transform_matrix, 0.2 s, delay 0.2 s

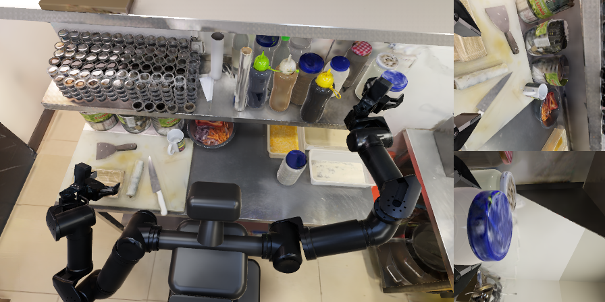R 584 -610 503, 71 -70 0, -70 -71 0, 98. L 254 439 225, 74 -30 -60, -36 -93 2, 107. Camera -165 -45 1275, 49 2 -87, 7 -100 2
right matrix: -0.006 -0.705 0.709 0.584 0.000 -0.710 -0.705 -0.610 1.000 -0.004 0.004 0.503; gripper: 0.098
left matrix: 0.562 -0.363 0.743 0.254 -0.204 -0.932 -0.301 0.439 0.801 0.018 -0.598 0.225; gripper: 0.107

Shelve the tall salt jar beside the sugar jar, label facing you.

right matrix: 0.003 -0.705 0.709 0.584 0.000 -0.709 -0.705 -0.611 1.000 0.002 -0.002 0.501; gripper: 0.107
